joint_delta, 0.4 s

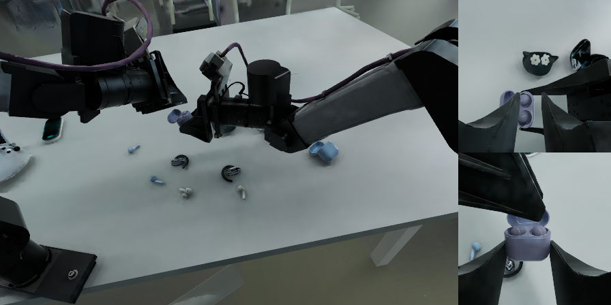R joints 54 148 101 46 -30 4, 322 200 99, 10 99 -1, 99 -10 -7, 46. L joints -35 73 36 10 -19 -30, 332 217 153, 88 -22 -42, -8 -94 32, 23. Camera -85 -7 427, 68 21 -70, 19 -98 -10

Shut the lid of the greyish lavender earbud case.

R500500500500500500480 L550430461501497503490
